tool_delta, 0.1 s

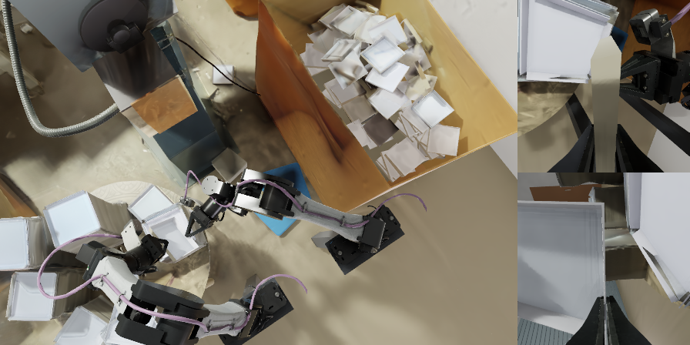R -213 1149 25, -67 18 -72, 15 98 10, 1. L -268 1047 -10, 34 89 30, 67 -45 59, 15. Camera 1319, 0 98 19, 100 0 0

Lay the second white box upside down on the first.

R501498501501500499517 L498500500499500500498
